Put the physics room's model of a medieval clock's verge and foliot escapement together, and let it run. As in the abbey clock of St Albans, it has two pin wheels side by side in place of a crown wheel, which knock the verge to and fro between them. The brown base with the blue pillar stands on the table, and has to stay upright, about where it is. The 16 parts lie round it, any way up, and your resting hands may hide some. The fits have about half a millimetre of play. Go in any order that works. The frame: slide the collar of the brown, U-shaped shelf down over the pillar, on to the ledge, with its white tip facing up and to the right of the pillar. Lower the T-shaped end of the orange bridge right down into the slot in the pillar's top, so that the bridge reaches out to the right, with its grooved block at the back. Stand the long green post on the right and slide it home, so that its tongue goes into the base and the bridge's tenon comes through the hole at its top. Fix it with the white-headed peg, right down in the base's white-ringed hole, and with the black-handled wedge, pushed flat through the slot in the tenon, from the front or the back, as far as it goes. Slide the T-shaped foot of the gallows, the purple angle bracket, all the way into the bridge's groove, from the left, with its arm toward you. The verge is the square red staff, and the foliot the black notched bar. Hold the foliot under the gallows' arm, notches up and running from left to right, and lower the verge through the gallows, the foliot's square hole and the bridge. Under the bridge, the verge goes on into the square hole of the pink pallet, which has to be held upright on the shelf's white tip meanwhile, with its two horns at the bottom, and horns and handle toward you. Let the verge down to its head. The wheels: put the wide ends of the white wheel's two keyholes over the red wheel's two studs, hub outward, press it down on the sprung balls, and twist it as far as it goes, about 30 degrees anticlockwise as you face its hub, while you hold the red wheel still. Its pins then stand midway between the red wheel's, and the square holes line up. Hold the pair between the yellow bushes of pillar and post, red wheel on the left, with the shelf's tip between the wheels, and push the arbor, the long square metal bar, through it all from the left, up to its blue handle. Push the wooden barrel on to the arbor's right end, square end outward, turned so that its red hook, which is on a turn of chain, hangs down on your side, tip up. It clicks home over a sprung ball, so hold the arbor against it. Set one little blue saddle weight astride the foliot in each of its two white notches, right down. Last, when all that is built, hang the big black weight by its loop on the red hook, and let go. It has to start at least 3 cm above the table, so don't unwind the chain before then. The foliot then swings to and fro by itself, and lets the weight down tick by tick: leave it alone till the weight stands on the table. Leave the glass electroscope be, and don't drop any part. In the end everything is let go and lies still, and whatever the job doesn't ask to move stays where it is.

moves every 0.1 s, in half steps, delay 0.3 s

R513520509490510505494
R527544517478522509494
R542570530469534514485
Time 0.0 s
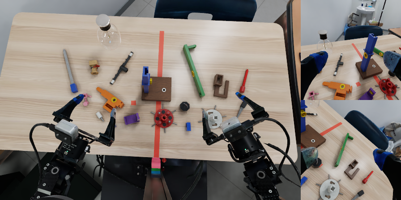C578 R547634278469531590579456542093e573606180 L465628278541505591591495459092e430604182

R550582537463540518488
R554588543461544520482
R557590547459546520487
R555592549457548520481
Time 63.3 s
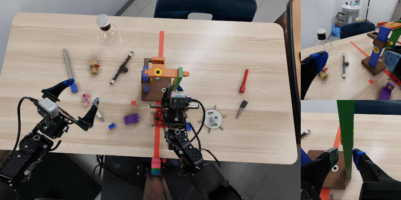C578 R520668302501527596600501499023e546629211 L453638289555510583584494446088e414598206

R510498491500504500508 L503554480452464498489
R511496479500504498505 L503552484452462498492
R510492457 L505550484452462498489
R511492439 L507544490456462496493
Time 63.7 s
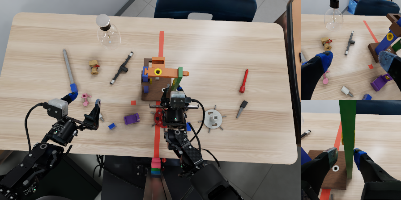C578 R520668302500527596600502499027e546629211 L451649286534537587594483471075e414597204

R510496427505498514507 L508542494458462496490
R510502423512496529507e506486428 L510542495458462496493
R524508421518494541515e511482433 L508542498458460498489
R538510424521494549512 L508542502458460498492e618616494
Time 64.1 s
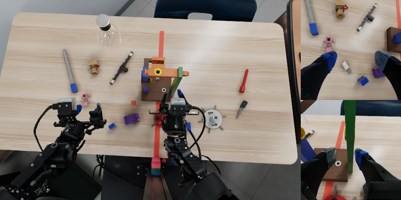C578 R519664295499524597600504500032e548628205 L449661281509568573598481506061e418603203

R572488450518494535516 L510544499460456494490
R599464477517496519511 L516548493459454490494
R592448501516500505509 L520540497467462490493
R575458510508502498505 L518530503476472493495
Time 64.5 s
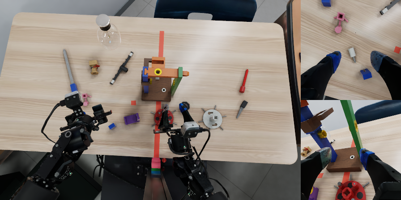C578 R522662280485505599592537512051e552625194 L447672277487589543592495538046e432619206

R559466511504502498505 L514514507488484495500
R557468511504502496500 L513502509498494494500
R563462515504500492507 L506496508e538510500
R571454516505498490506 L504498504e546510498
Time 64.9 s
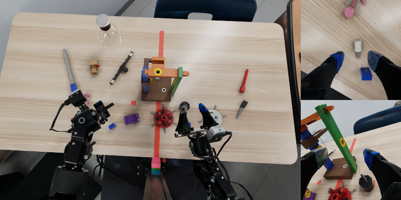C578 R534653281483495598590540517061e561621192 L448679275483596523583502555039e448628210

R581438516509486478515 L514502501500496494500
R583428512510474467512 L512502501
R558442501508464460515
R527464489506460456510 Le538506498
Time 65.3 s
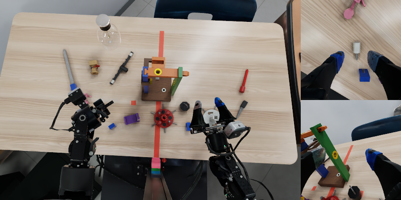C578 R545645284479493597591536522070e569616192 L448679276483596523582501557039e453629211

R509480486504466462510 Le542506498
R511484489504474470506 L508500498
R510490495501488482500 L502500498
R510496501502498492500
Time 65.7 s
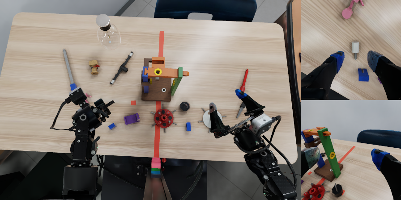C578 R552635283451497587587509549089e583604195 L449679276483596523582501557039e456630211

R508498502e496504494 L496500500
R508498504
R510498505
R508502502
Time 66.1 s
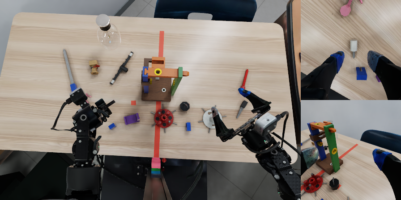C578 R552634282444500583583503556092e586601196 L449679276484596522582500557039e458630211

R508500502
R506500502
R504500502
hold
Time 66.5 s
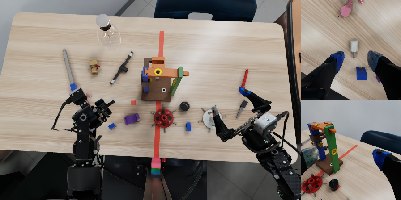C578 R552634282445500583583502555092e586601196 L449679276484596522582500557039e458630211

hold
hold
hold
L498518502500498500500
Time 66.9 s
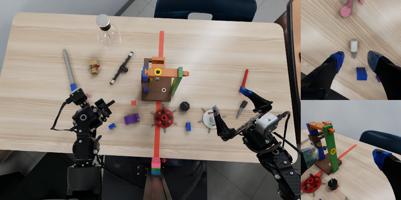C578 R553634282445500584584502555092e586601196 L449679276484596522582500557039e459630211

L498532502500496500500
L500532500
L500526502500498498500
L500522504
L500520502500496500500
L500516502
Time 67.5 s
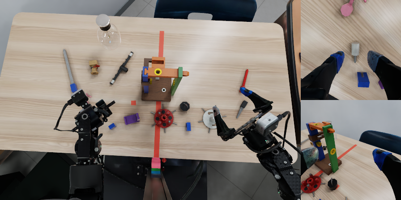C578 R553634282445500584584502555092e586601196 L449684276483596522581501559039e460630211

L500514502
L500514502
L500516502
L500512502
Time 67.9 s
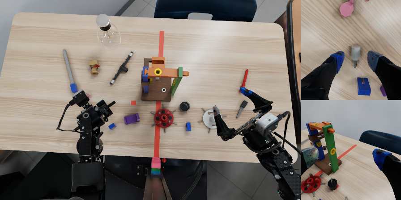C578 R553634282445500584584502555092e586601196 L448688277483596521580501560039e461631213

L500506502502500498461
L500502502502500498461
L500500500500500500476
L502500498500500500487
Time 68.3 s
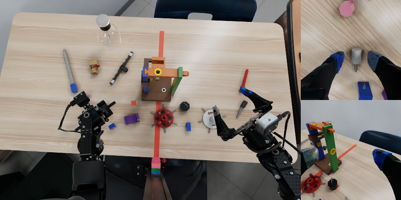C578 R553634282445500584584502555092e586601196 L448690277483596522580500560024e461631213

L500500500500500500487
L500500500500500500487
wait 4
R481502485498498502493 L500476496
R462506470496494504493 L502452494
R433510449492488508480 L510434497508500498490
R419514436491488511484 L516430495512500493490
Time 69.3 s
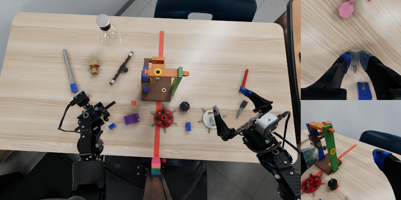C578 R553634282445500584584502555091e586601195 L448689277484596522580500560014e461631213

R400518421487484513473 L524444493513502489490
R393518415485484515481 L526460493517502487490
R395516415487484515473 L532474490517502483490
R398514417487484515481 L533478488517500483490
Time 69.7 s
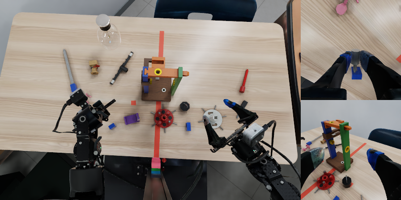C578 R541636273440501580580506560067e584601191 L452677277488596527580493560014e461630209

R409510445489488511481 L551466485527500475490
R420504470492492508490 L569454482536502466490
R440496503498496508495 L573452476536502462490
R453494524500498506500 L571454472534500462490e510462421
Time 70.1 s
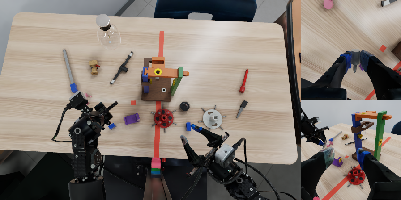C578 R522640258432504573572517567035e580603186 L459671277500591541579475556014e463629202

R475492523 L555464475527498471490e493464434
R488492509 L545476476519504479490
R496496500 L541474482521504481490
R496496498 L547468486523502477490
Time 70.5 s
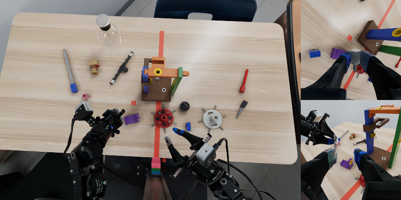C578 R512641258430504571570521568028e576608186 L473660275522574564569442544014e469623189

R496496498 L565458481530502466490e488462455
R496496498 L579446478540502460490e476460453
R496496500 L584452468540506460490
L584458468536506460490
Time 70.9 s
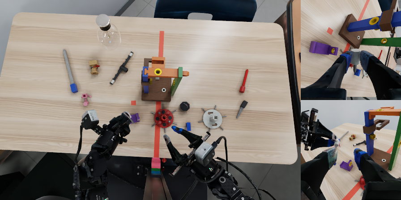C578 R511641259430503571570521568028e575609186 L482653273534556576559424529014e469618181

L565466477528502466490e482492493
L551474483521502473490e472504501
L529490488511506489490
L512500495
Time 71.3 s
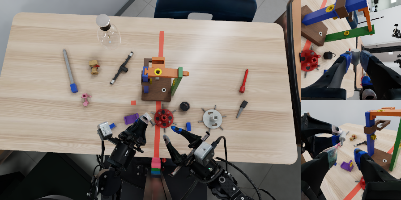C578 R511640258429503571570521568028e575609186 L498641269546519587535406502014e467612175

hold
hold
hold
R492502506
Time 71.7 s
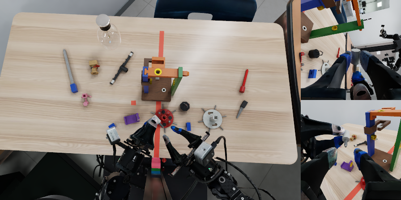C578 R510640258429503571570521569028e575609186 L503639267549510587527404496014e465612175

R487504511500498498500
R489504511
R491502511
R489504511
R490504509
R492504508
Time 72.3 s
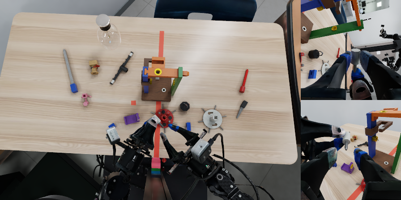C578 R508640260429503570569521569028e574611187 L503639268549509587527404495014e465613175

R493506510
R493504510
R494504506500498498473
R498504502500498498473
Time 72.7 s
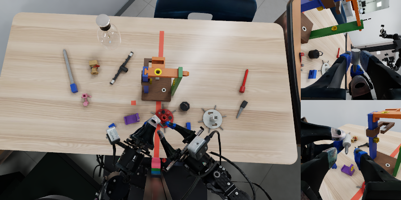C578 R506640262429503570569521569028e573612188 L503639268549509587527404495014e465613175

R502504500500500498486
R502504498
R502504498
R502504500
